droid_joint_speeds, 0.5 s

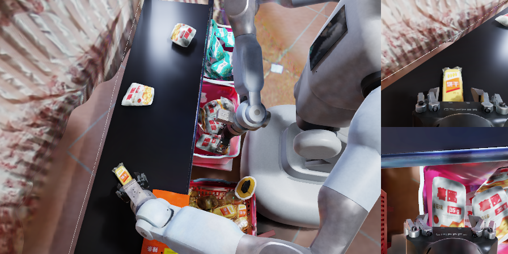R joints 4 83 -89 95 136 23 68, 318 57 -76, 30 -1 -95, -5 -100 -1, 79. L joints 4 -32 52 -70 -60 12 26, 613 293 38, 52 -48 -71, -68 -74 0, 61. Camera 349 530 1002, 7 -44 -90, -99 -16 0

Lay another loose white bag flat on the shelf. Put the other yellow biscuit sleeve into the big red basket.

[-0.14, -0.02, 0.08, -0.14, -0.13, -0.12, -0.01, 0.37, 0.01, -0.10, 0.01, 0.11, 0.02, -0.02, 0.00, 0.54]
